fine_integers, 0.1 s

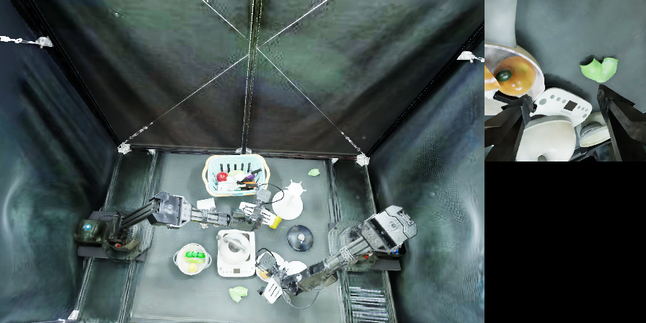R -164 -91 79, 5 50 -86, -76 58 29, 63. L 144 -79 34, 58 -24 -78, 37 93 -2, 29. Camera -241 30 1202, 46 -2 -89, 4 -100 4
-16425,-9089,7923,-11557,25547,6530,6320,14356,-7947,3409,4558,24332,-1807,2937

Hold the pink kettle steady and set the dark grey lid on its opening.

-16425,-9086,7922,-11555,25551,6543,6320,14430,-7473,2151,4651,24374,-1589,3000
